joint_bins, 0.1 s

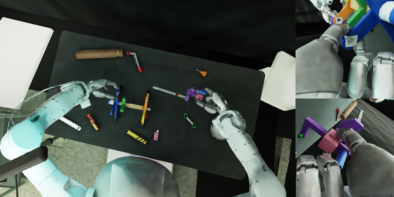R joints 98 -63 -39 88 -35 -10 15, 478 -227 117, 5 84 -53, -90 27 34, 23, tips -48 -80 197, -45 -111 198, -27 -79 96, -7 -82 91, 12 -87 82. L joints 112 -49 -62 85 -13 15 20, 421 174 133, -36 -87 -35, 70 0 -71, 27, tips -51 77 194, -50 115 195, -26 78 96, -7 82 92, 11 86 82. Camera 381 10 1287, 4 1 -100, 16 -99 0

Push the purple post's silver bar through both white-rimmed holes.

126 128 128 127 126 126 133 0 128 128 128 128 128 128 128 128 128 128 128 128 128 128 128 128 128 128 128 128 128 128 0 128 128 128 128 128 128 128 128 128 128 128 128 128 128 128
